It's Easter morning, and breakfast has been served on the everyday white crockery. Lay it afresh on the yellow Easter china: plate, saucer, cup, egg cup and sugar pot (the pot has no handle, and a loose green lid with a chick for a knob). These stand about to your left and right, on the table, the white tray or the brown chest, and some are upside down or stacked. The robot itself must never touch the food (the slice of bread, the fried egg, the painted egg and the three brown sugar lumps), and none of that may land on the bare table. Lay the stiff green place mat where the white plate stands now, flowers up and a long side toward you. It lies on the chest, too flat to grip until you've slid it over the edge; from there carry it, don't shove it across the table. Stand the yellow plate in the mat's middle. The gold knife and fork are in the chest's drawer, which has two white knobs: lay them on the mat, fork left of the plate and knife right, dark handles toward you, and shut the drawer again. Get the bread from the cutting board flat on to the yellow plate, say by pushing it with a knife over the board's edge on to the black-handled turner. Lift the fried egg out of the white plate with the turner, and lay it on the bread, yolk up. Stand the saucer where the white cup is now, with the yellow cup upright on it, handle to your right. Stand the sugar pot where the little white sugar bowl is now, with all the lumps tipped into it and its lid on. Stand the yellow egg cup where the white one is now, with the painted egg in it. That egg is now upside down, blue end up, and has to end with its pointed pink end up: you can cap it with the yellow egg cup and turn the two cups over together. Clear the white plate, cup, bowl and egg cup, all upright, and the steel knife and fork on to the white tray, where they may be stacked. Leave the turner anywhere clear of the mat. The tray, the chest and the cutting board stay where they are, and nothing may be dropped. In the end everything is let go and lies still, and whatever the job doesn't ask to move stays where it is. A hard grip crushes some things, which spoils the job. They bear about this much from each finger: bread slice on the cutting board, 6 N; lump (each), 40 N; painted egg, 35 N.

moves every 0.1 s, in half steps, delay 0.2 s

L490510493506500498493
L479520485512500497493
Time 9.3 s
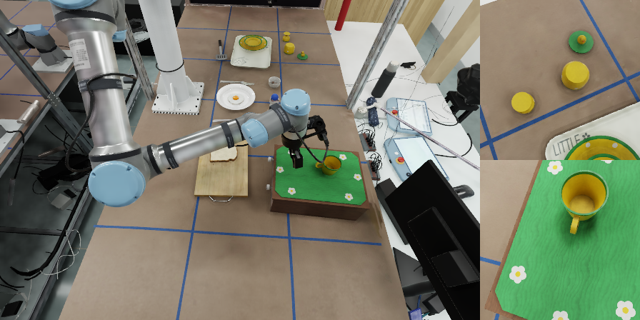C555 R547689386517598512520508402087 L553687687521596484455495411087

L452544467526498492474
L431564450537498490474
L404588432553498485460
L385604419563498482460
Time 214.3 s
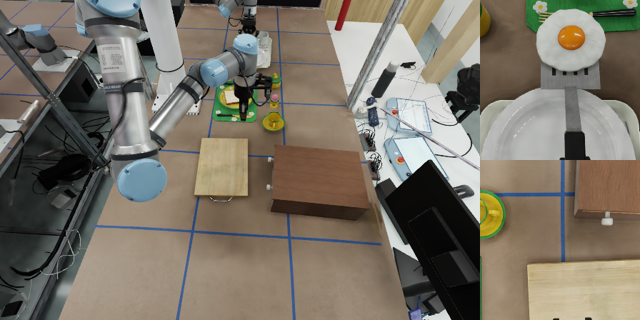C555 R501683431500600500495500400028 L510722624498597477400500510020

L462496360
L462496360
L462496360500496500490
L462496360
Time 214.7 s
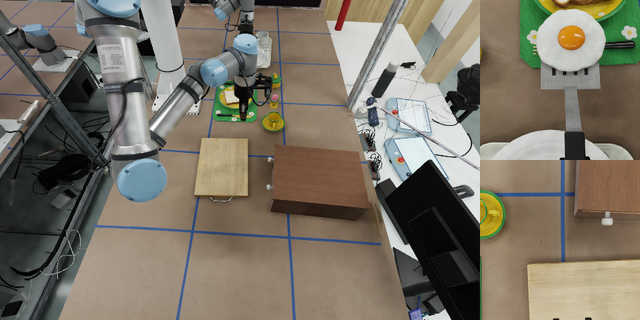C555 R501683431500600500495500400028 L505722607498597477400500509020

L462496360
L464498362
L464498362502498500490
L466502374506498500490
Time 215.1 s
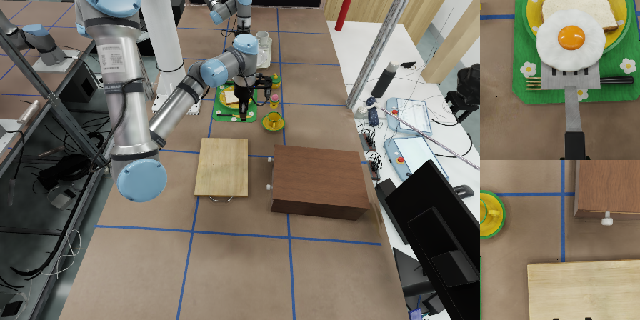C555 R501683431500600500495500400028 L501722590498597477400500508020

L469508384512498499490
L477514409520498499490
L484520431528498496490
L489516451534500496490
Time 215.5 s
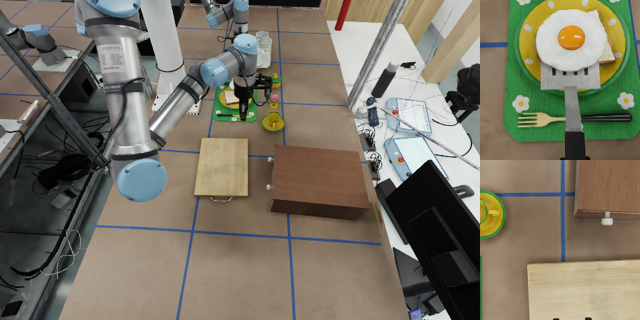C555 R501683431500600500495500400028 L497722575498598480400500507020

L494510464538500496490
L496496474538500498490
L499484478536500498490
L499474484536500498490
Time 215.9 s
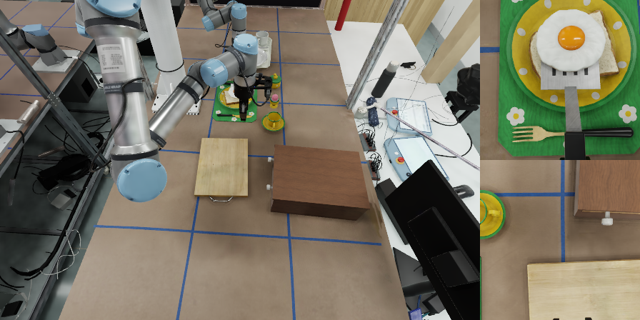C555 R501683431500600500495500400028 L495724568500600493400500507020

L499466486536500498490
L500460494536500498490
L500456498538500498490
L501456510536500498490
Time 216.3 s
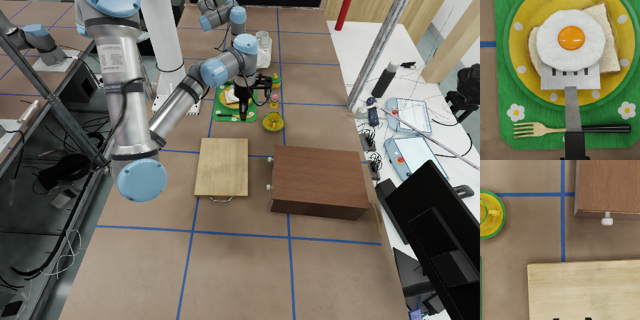C555 R501683431500600500495500400028 L495721566500600508400500506020

L501456518534500498490
L502464532528500498490
L503472542520502499490
L503480548516502499490
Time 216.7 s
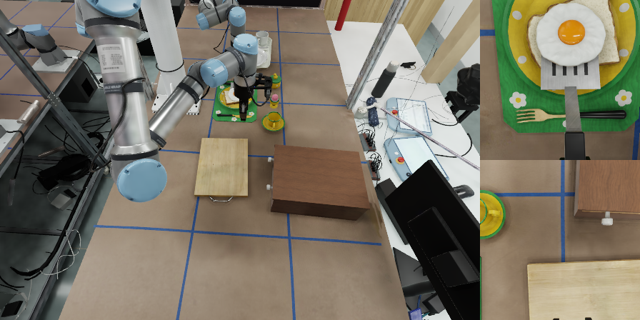C555 R501683431500600500495500400028 L495715567501597523400500506020

L503484552512502499490
L503486556510500499490
L506488560508500498490
L506486562506500498490
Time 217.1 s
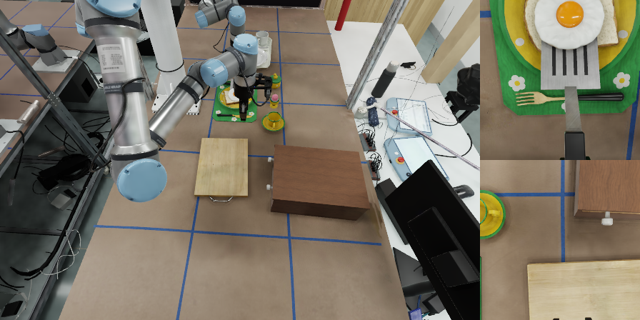C555 R501683431500600500495500400028 L495713573501596529400499507020

L506482566
L506464572500500500490
L507446576494500500490
L506440570492500500490
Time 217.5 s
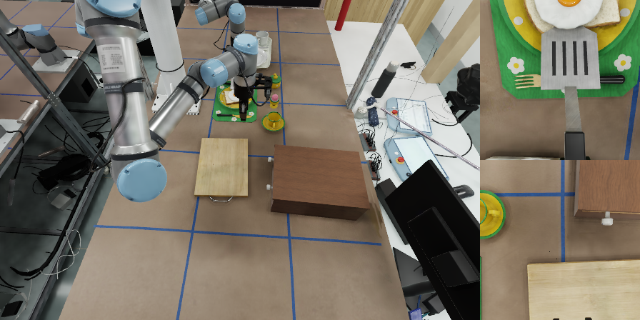C555 R501683431500600500495500400028 L496711580502595531400500507020

L506440564490500501490
L505456546492500500490
L502470530
L501484518
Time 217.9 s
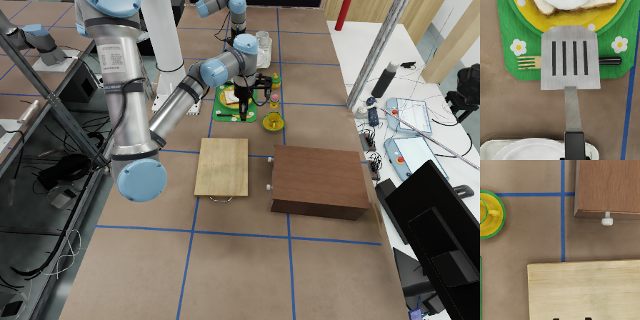C555 R501683431500600500495500400028 L496705588502596527400500507020

L501492510
L502496506
L502498504
L502498504
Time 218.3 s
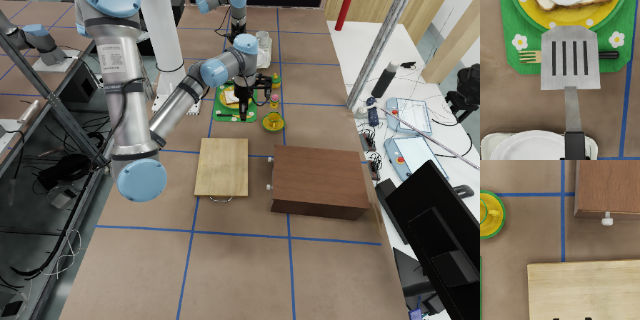C555 R501683431500600500495500400028 L496703590502597526400500507020

hold
hold
hold
hold
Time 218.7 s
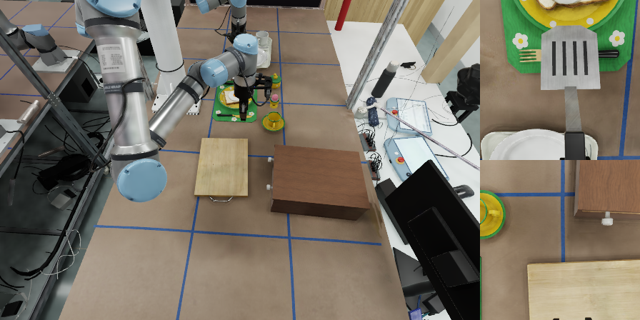C555 R501683431500600500495500400028 L497703590502597526400500507020

hold
L493504514496498500490
L486506529492498500490
L470514566484496499490
L458520599476494499490
L442528636468492500490
L429532661462490500490
L423534679458490501490
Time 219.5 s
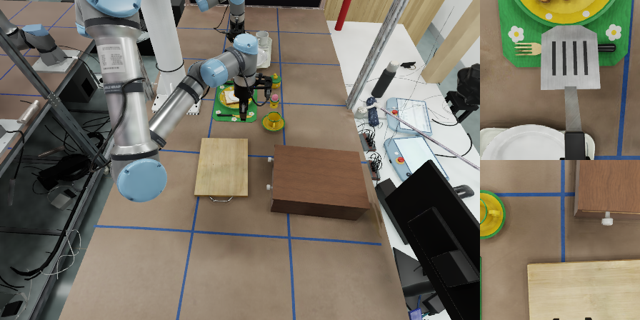C555 R501683431500600500495500400028 L493705599502598519400501505020

L417534687454490499490
L413532694454490499490
L412532696452490499490
L410532698452488501490
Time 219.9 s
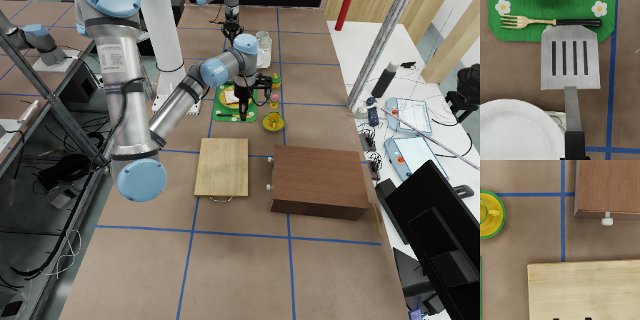C555 R501683431500600500495500400028 L484710621502600501400502501020

L410534702452488501490
L410538704452488501490
L408542708452488501490
L414566698454490501490
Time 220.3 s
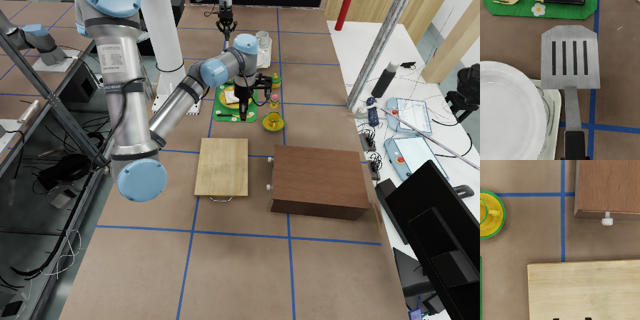C555 R501683431500600500495500400028 L475715642502598481400502496020

L419588685456490501490
L438614642466492500490
L458632599474494500490
L476630560484496501490
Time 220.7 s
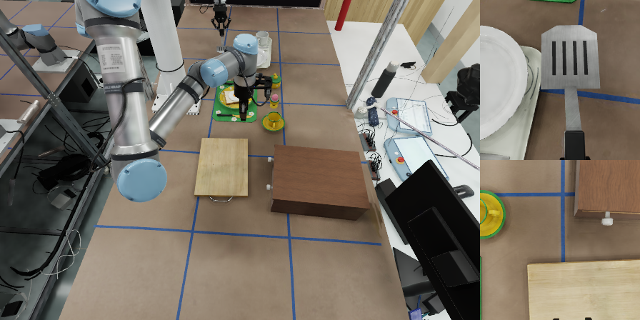C555 R501683431500600500495500400028 L465724664504593464400501492020

L488624529490496501490
L493602512
L496582504
L498554500
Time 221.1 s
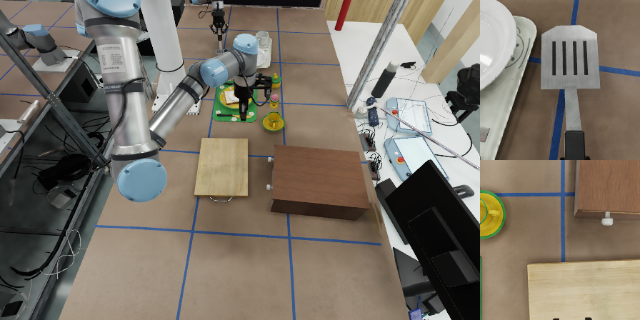C555 R501683431500600500495500400028 L462739672504590458401500490020

L498534500
L498518500
L498510500
L500506500
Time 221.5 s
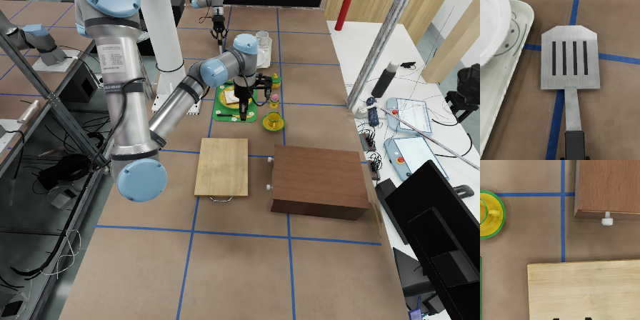C555 R501683431500600500495500400028 L462745672504590457401500489020

L500504500
hold
L500502500500500500520
L500500500500500500520
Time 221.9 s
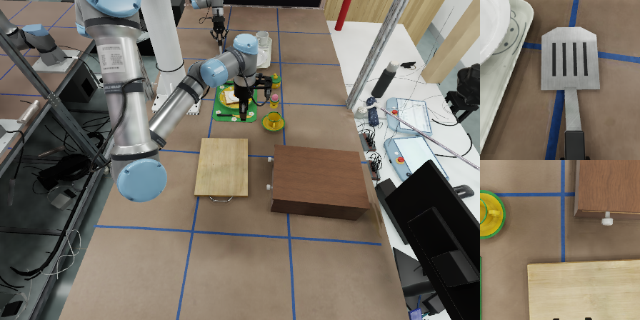C555 R501683431500600500495500400028 L462746672504590457401500489020

L500500500502500500520
L500500500502500500520
L498486506500500500513
L499472512
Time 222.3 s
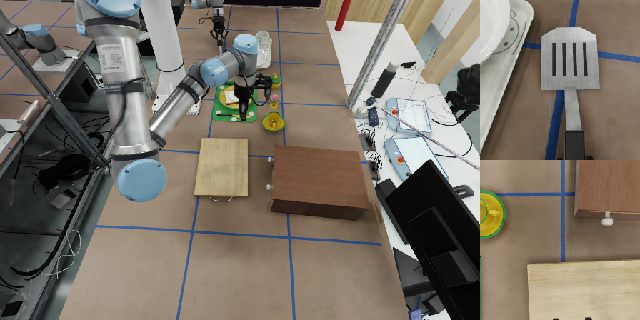C555 R501683431500600500495500400028 L462746672504590457401500489040

L500440528
L502410540
L528380538
L552356533
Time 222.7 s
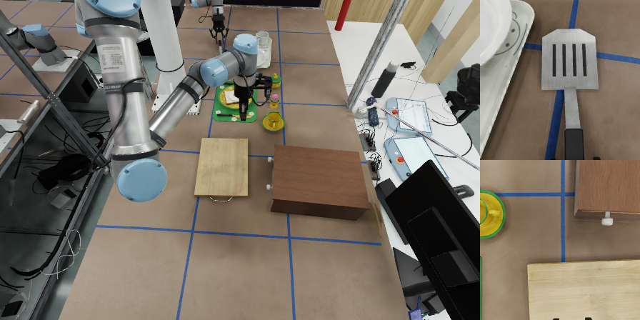C555 R501683431500600500495500400028 L462742673504590457401500489040

L571358522
L583364511
L572388506
L560412500
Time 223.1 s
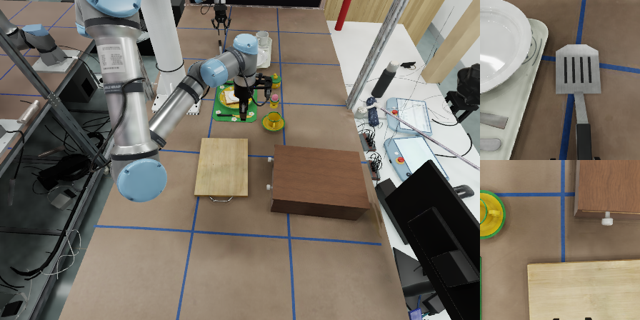C555 R501683431500600500495500400028 L468726677504590457401500489040

L542440497
L526462498
L514478499
L506488500
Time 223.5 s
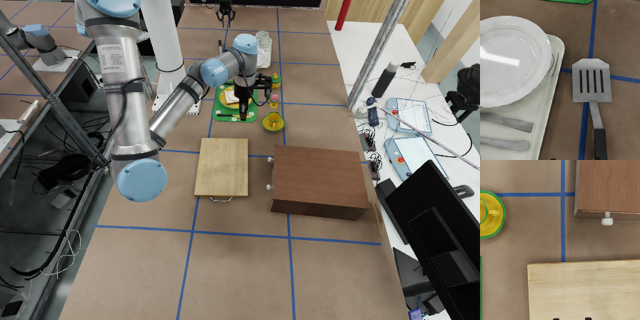C555 R501683431500600500495500400028 L475716677504590457401500489040

L502494498
hold
hold
hold
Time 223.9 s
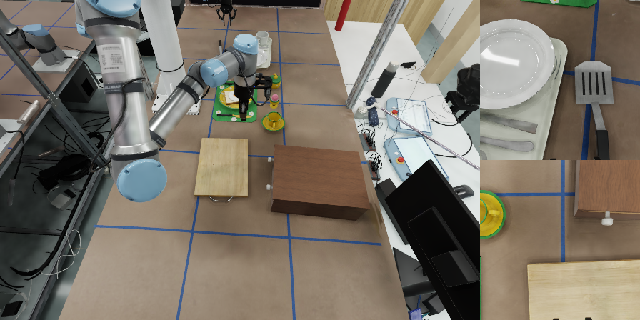C555 R501683431500600500495500400028 L476715677504590457401500489040

hold
hold
hold
hold
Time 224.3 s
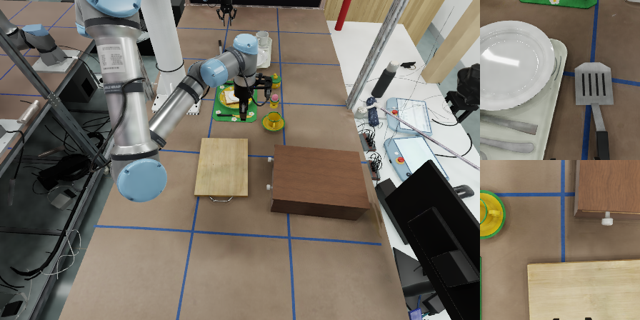C555 R501683431500600500495500400028 L476715677504590457401500489040

hold
hold
hold
hold
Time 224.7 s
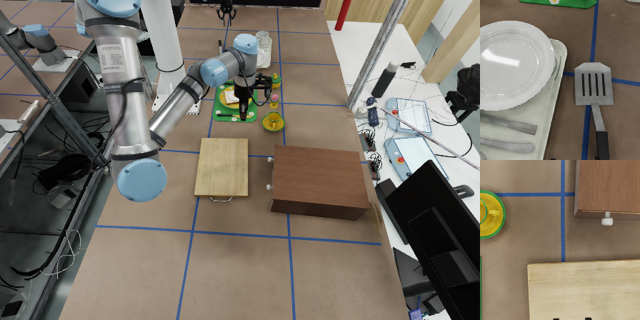C555 R501683431500600500495500400028 L476715677504590457401500489040

hold
hold
hold
hold
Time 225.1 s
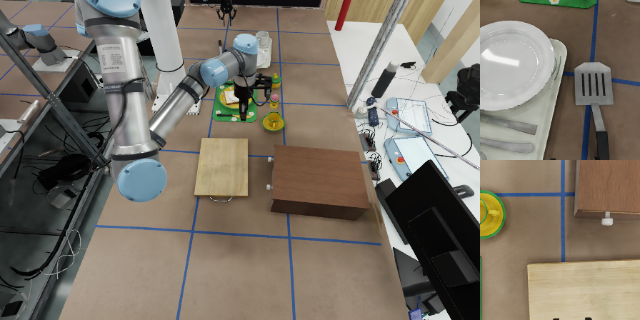C555 R501683431500600500495500400028 L476715677504590457401500489040

done
